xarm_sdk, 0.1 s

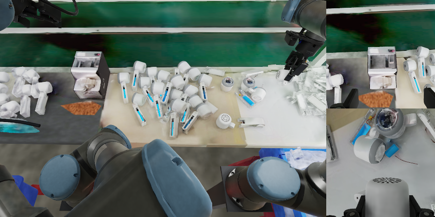R 455 -541 115, -30 22 -93, 90 -25 -35, 57. L 376 350 428, 49 -1 -87, -2 -100 0, 88. Camera -99 7 764, 51 1 -86, 1 -100 0
right.set_servo_cartesian([455.3, -540.7, 115.1, -159.4, -7.0, 71.9])
right.set_gripper_position(550)
left.set_servo_cartesian([376.0, 350.0, 428.0, 179.8, -29.6, -0.9])
left.set_gripper_position(850)

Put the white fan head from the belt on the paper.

right.set_servo_cartesian([455.7, -539.7, 111.7, -159.4, -7.1, 71.8])
right.set_gripper_position(169)
